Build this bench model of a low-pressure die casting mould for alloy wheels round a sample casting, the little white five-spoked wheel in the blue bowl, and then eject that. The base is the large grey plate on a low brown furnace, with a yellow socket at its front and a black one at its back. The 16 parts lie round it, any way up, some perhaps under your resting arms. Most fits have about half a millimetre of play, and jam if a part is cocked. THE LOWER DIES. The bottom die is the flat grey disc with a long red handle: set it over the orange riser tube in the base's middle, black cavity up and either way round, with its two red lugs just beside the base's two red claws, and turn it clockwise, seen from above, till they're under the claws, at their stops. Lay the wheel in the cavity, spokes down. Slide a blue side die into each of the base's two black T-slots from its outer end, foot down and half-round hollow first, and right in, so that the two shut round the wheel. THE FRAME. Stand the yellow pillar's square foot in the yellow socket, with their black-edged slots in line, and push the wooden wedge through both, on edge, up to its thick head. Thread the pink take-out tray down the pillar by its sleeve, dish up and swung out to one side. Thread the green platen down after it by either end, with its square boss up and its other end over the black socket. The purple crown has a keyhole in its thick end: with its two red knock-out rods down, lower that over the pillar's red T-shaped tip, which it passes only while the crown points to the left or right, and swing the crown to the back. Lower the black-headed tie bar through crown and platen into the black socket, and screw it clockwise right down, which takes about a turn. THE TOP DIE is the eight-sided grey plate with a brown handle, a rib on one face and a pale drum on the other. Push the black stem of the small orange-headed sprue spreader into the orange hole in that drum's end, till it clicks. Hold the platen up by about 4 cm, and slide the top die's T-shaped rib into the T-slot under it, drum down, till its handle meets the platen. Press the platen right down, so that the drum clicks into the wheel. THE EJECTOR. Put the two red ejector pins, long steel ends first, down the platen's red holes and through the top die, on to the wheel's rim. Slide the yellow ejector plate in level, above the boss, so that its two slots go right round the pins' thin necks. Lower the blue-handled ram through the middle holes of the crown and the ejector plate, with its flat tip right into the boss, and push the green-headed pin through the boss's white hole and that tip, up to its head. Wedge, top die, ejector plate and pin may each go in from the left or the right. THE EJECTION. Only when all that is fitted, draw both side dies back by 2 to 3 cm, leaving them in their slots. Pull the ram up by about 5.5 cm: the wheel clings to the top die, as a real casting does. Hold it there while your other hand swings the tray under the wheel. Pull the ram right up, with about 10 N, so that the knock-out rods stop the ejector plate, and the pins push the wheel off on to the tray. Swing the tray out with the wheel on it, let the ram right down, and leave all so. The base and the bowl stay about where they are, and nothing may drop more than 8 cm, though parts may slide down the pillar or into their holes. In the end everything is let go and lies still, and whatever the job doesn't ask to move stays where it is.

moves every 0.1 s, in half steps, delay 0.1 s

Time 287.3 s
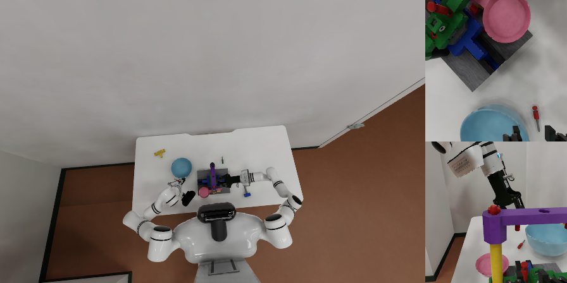C569 R512816299407537492491500600024e604759262 L450819300497593538437528427038e410757240

L483492510495518528500
L491494507498512520500
L491496505498510518500
L487496505496512522500
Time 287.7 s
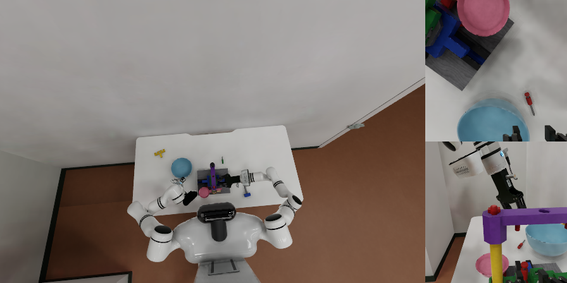C569 R512816299407537492491500600024e604759262 L447818301484592536426512434038e414755252

L489494507496512520500e512482543
L493496507496510516500e508482537
L489496507497510514500
L492496503497506508500
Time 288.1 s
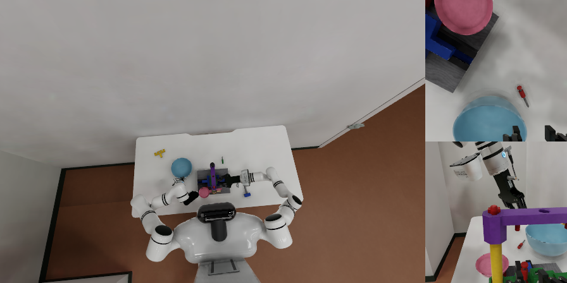C569 R512816299407537492491500600024e604759262 L445817302476590535420502440038e416753258

hold
hold
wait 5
L500522500
L500546500
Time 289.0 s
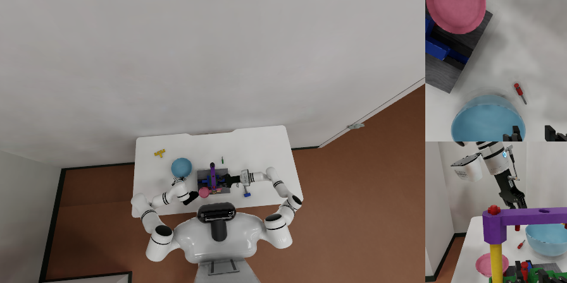C569 R512816299407537492491500600024e604759262 L444818303475590535419500441038e416753258

L503566494
L503574492
L503548492
L503548492
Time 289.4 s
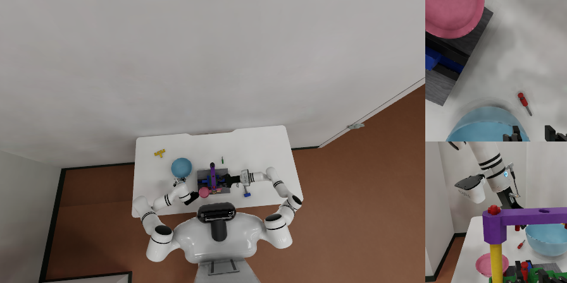C569 R512816299407537492491500600024e604759262 L444830302474590534419500441038e417756254

L504562498
L501550492
L500540496
L500542500e508506501
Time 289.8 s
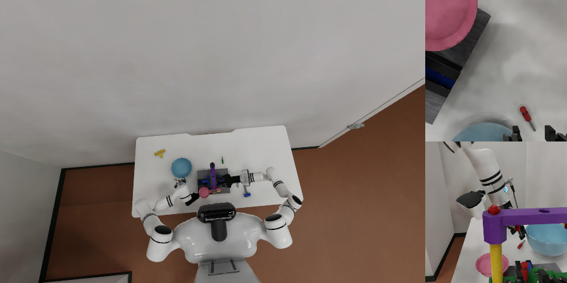C569 R512816299407537492491500600024e604759262 L444839303475590535419500441038e418758252

L500538496e506504501
L500530502
L499526506
L500522504
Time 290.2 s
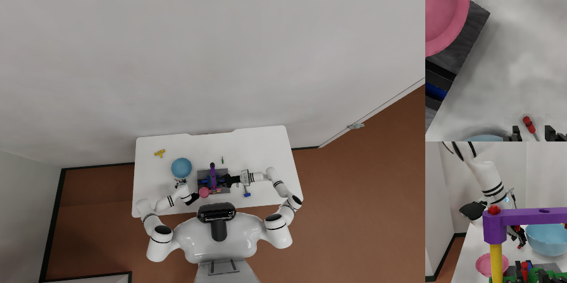C569 R512816299407537492491500600024e604759262 L443846303475590535420500441038e419758252

L500514500
L502512500
L500514502
L500516502
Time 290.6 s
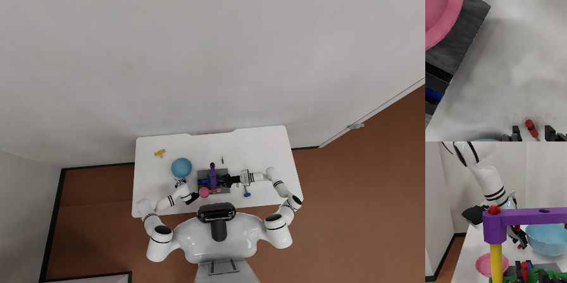C569 R512816299407537492491500600024e604759262 L443848304474590535420500441038e419759252

L500516502
L502512498500500500494
L502508498500500500494
L504506496500498500487
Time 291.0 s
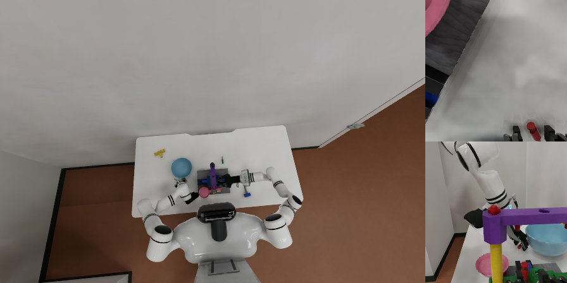C569 R512816299407537492491500600024e604759262 L442850305474590535420500441033e420759252

L502504496500498500490
L504504496500500500484
L502504496500500500489
L502504496500500498493
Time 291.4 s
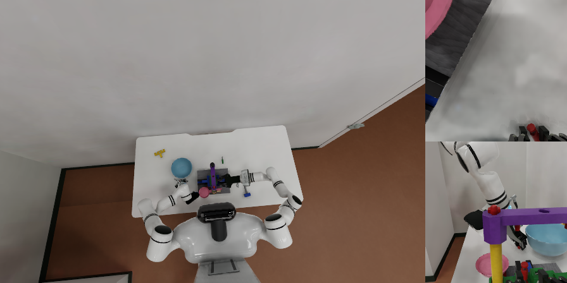C569 R512816299407537492491500600024e604759262 L442851305474590535420500440016e420760252

L502504498
hold
hold
hold
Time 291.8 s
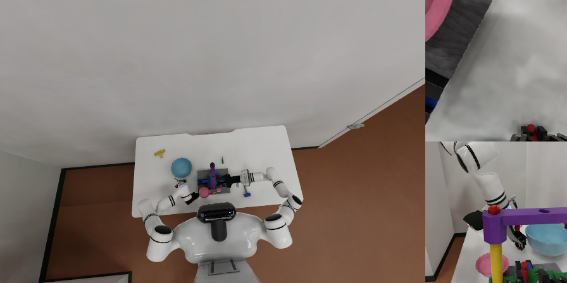C569 R512816299407537492491500600024e604759262 L443851305474590535420500440015e420760251

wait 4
L500500500500500500485
L500500500500500500485
L500500500500500500486
L498500498500500500489
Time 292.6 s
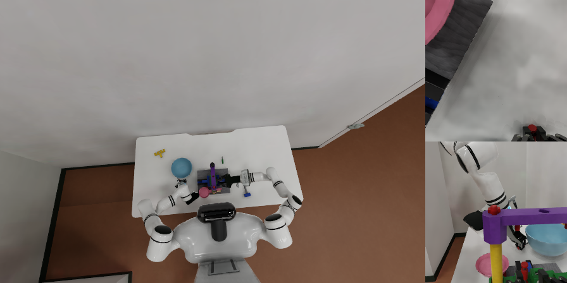C569 R512816299407537492491500600024e604759262 L443851305474590535420501440011e420760251

L498498500500500500490
L498498500500500500490
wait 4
R514512501500506498500 L499484490
R530522503499510494500 L498468478
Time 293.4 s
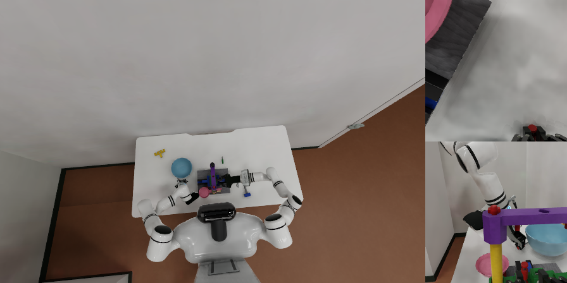C569 R513816299407537493493500600024e605759261 L443850304475590535420500440011e419759250

R550534503497514492500 L499460472
R560542504497514490500 L501458472500498498490
R552536503495514489500 L502468478
R550534505497514492500 L510476485503496492490
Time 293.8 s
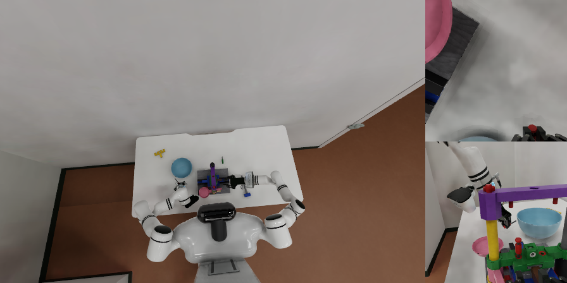C569 R523823300410543501502503600024e608758256 L443842298475590535420501440011e416758248

R556540503497516492500 L517478488504492484490
R546534503497512492500 L513482491503494488490
R534522503499510494500 L523480490504490480490
R532520505498508496500 L537474488507482471490
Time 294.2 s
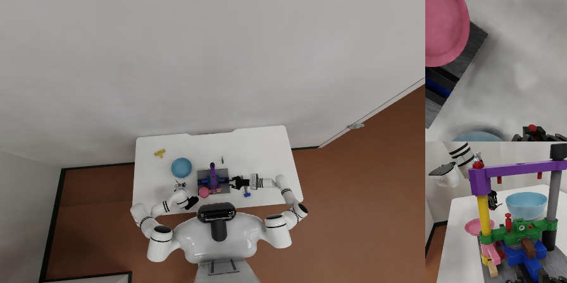C569 R531829300412546507510504599024e609758252 L446839296481592535424509436011e413757245

R522516502498506498500 L543470488507480467490
R506504503 L544470486505482466490e477490466
L541470490503482466490e479488470
L541470494503482466490
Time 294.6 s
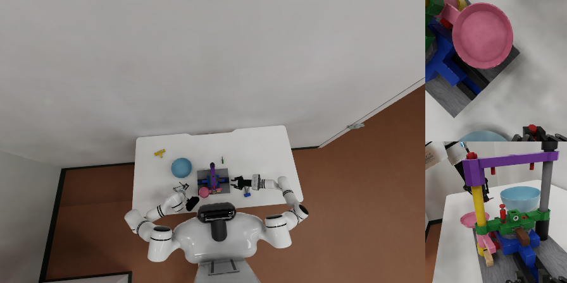C569 R534831301413548509513505599024e610758251 L456832293501593538439530426011e409756237

L542472500501480466490
L542476502499480466490
L539478508499480466490
L537478508497480466490
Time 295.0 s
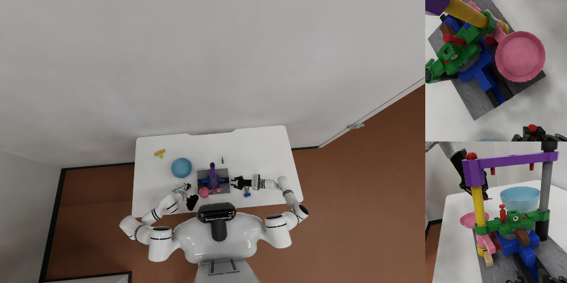C569 R534831301413548509513505599024e610758251 L465827293518590539460543419010e406755231

L537478512497482466490e485486485
L535478513495482467490e485484488
L531478511493482467490
L533476513493482467490
